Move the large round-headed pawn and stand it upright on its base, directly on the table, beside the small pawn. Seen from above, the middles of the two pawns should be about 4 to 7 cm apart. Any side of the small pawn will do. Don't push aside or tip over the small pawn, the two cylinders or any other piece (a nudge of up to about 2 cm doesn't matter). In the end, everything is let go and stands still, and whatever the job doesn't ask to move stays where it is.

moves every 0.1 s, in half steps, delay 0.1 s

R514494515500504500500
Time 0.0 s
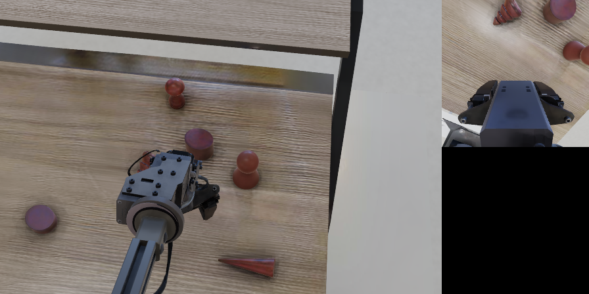C565 R488670302500600503408501460051

R525492525498508499500
R552484555498514499500
R574486572496516500500
R579494575497518501500
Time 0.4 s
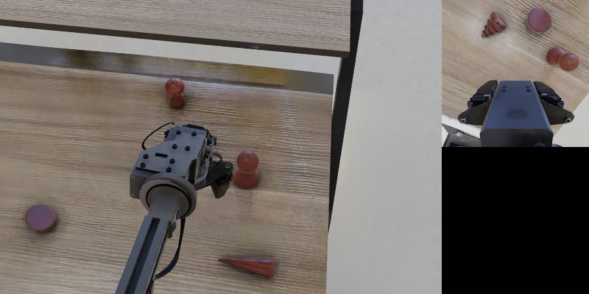C565 R494665310500600505406502466051

R573502567495518502500
R551510547495514502500
R536514534497512501500
R515514513497506501500
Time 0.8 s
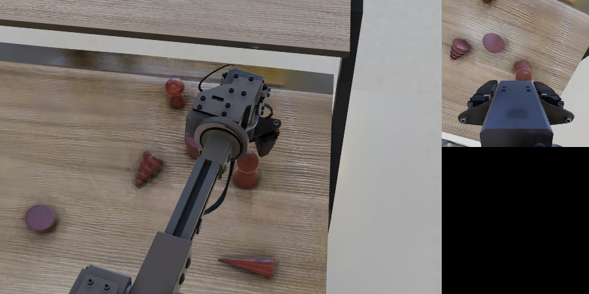C565 R506663323500600504403501475051

R505512503
R499510497
R497510498
R497510498
R497510498
R498508499
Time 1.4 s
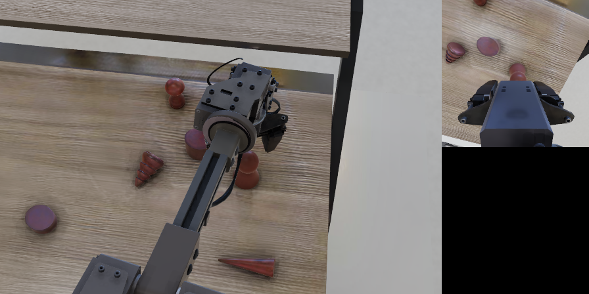C565 R508663324500600504403501477051

R499506497
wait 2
R503518499
R507534499
R507548499
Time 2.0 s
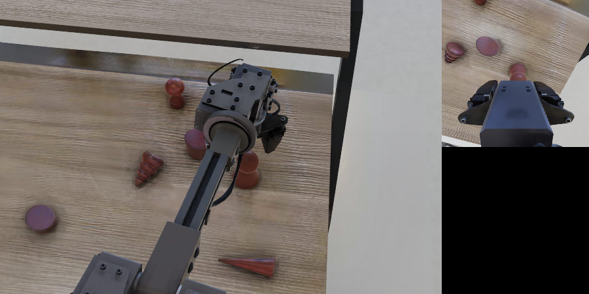C565 R508665325500600504403501477051

R507558495497500501500
R504546493
R503530495
R504520498
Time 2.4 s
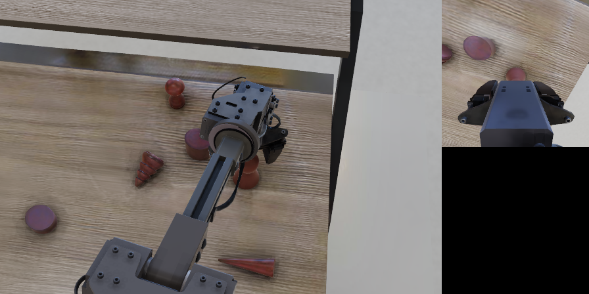C565 R509674325500600503403501478051

R501516498
R501510498497502501467
R502504497497500501467
R501500498500498500479
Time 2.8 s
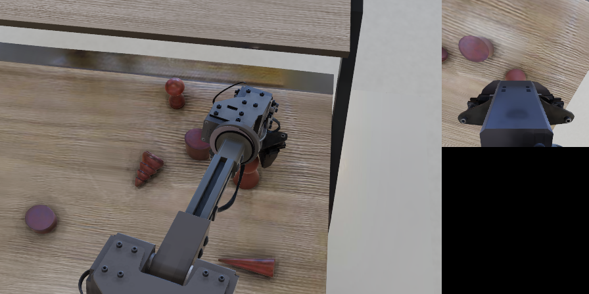C565 R509676325500600502403501478034

R501500498500500500490
R500498500500500500490
R502498501500500500490
R502480501
R500464500
R501444498
R502428501
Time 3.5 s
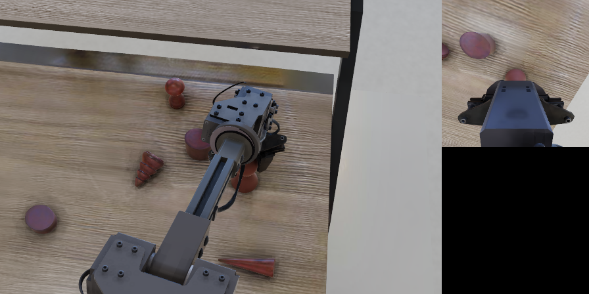C565 R508676323499600498403498478029

R505430507505500498490
R504448505
R503472502
R502484504
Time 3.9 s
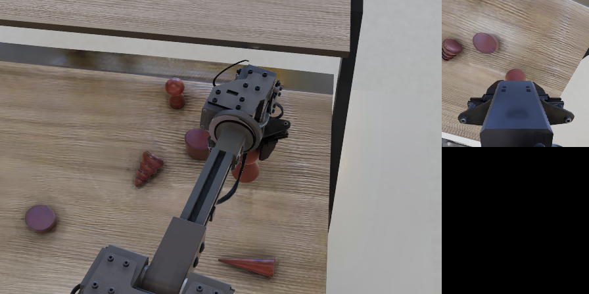C565 R509666323499600499403498478029

R501490503
R502490501
R502492501
R502492501
R502492501
R502494501
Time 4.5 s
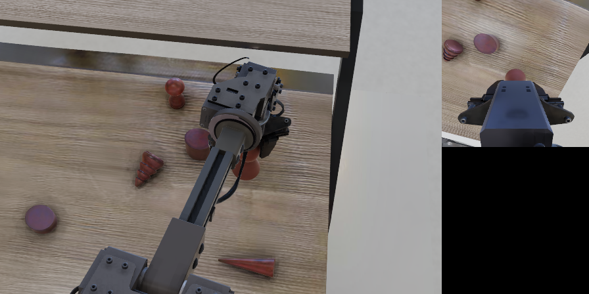C565 R509665324499600500403499478029

hold
hold
hold
R494500519501490498490
R488498541501480498490
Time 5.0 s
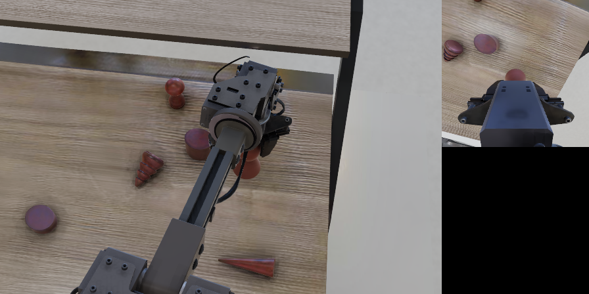C565 R509663324499600501403499478029

R474506570500468500490
R464518588497462501490
R442532594497458501490
R429540589497458501490
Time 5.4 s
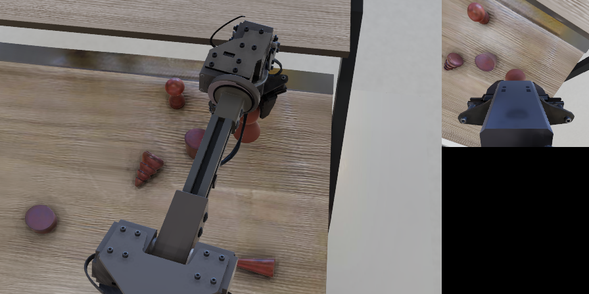C565 R507661337500600504408502461029

R437562563496464500490
R451580541496468500490
R471568518496480500490
R483550509498492499490
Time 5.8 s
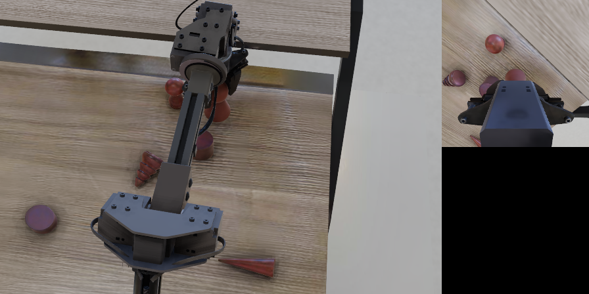C565 R498670348500600501419500441029

R489534503
R490528501
R488520500
R489516499
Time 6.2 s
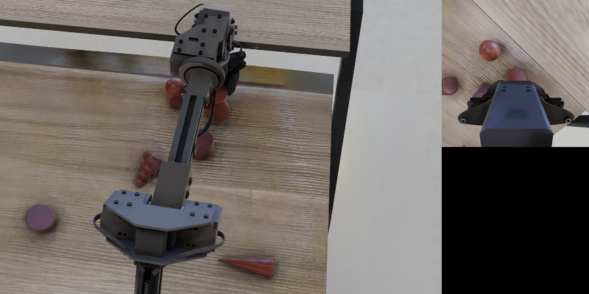C565 R498673350500600504419503441029

R489514499
R489514499
R489514499
R489512499
R491510500
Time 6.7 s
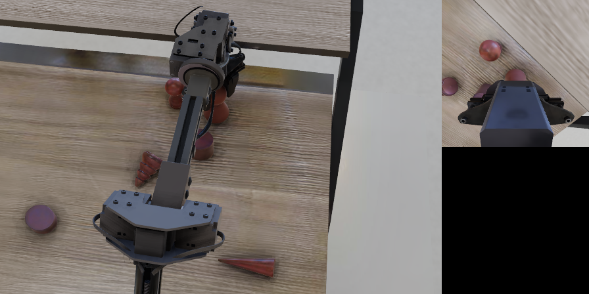C565 R498674350500600503420502440029

R494506499
R498504499
hold
hold
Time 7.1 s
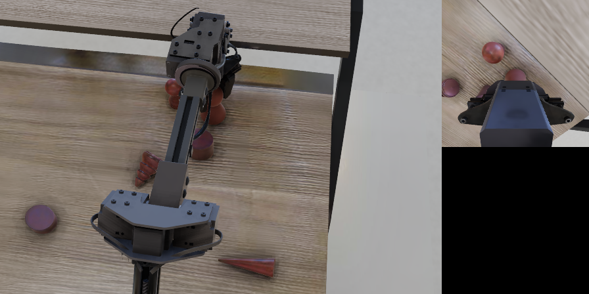C565 R497675350500600503420502440029

hold
R500500500500500500523
R499500502500500500523
R500500500500500500516
R500498500
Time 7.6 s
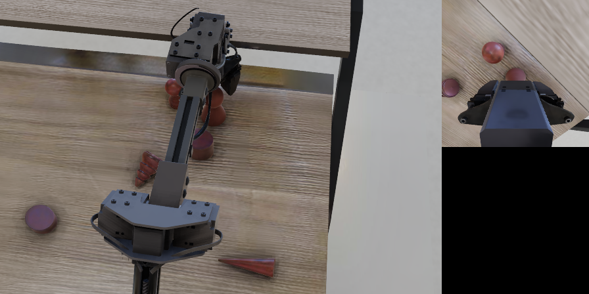C565 R497675350500600503420502440049

R500482500
R500464500
R501442503
R501426503
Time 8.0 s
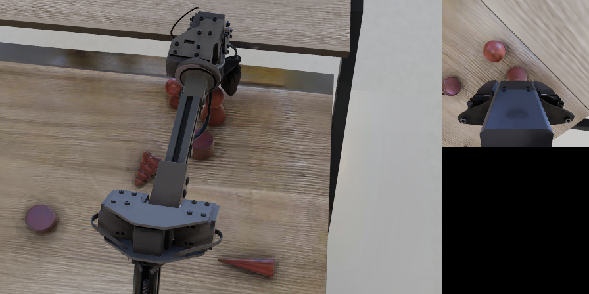C565 R497674349500600501420500439050

R501436503
R502454501
R502472501
R502486501
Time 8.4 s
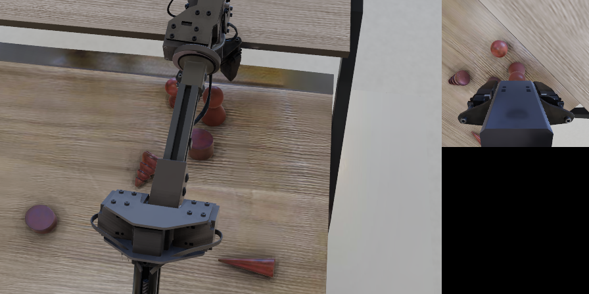C565 R497664349500600501421501439050

R503494499
R503496499
R503494499
R501494498
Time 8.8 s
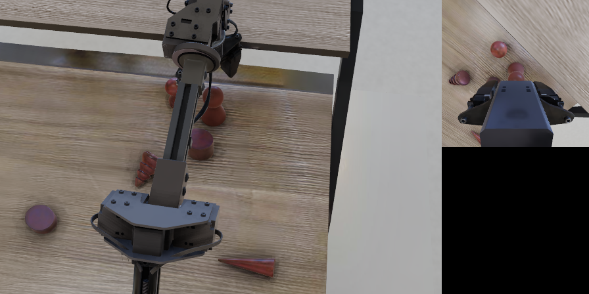C565 R497663350500600502421501439050

R501494498
hold
hold
hold
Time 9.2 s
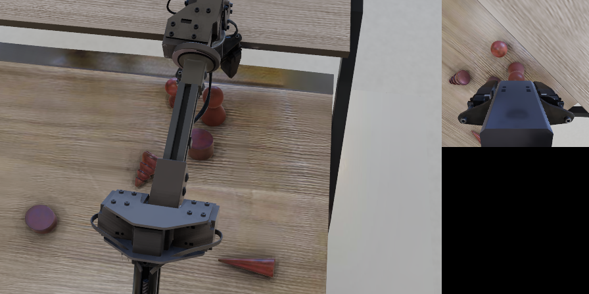C565 R497663349500600501421501439050

hold
hold
hold
hold
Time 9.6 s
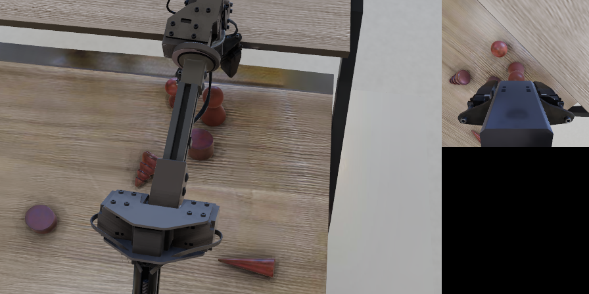C565 R497663349500600501421501439050

hold
hold
hold
hold
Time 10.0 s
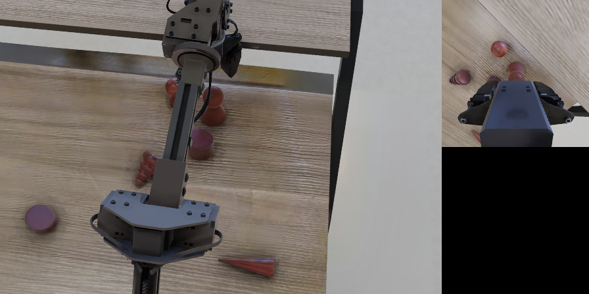C565 R497663349500600501421501439050

done
